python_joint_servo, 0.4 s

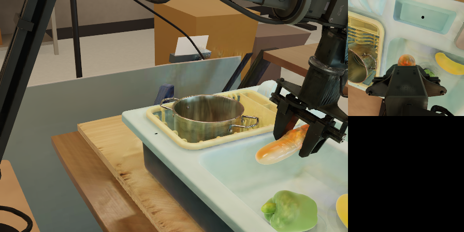R joints -3 24 -12 10 88 -22, 367 9 73, -16 18 -97, 28 -94 -22, 31. Camera 15 -396 329, 39 83 -40, 90 -43 0
arm.servo_j([-0.049, 0.416, -0.208, 0.176, 1.528, -0.381])
arm.gripper.move(0.031)

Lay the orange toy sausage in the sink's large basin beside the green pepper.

arm.servo_j([-0.070, 0.470, -0.152, 0.191, 1.444, -0.211])
arm.gripper.move(0.025)
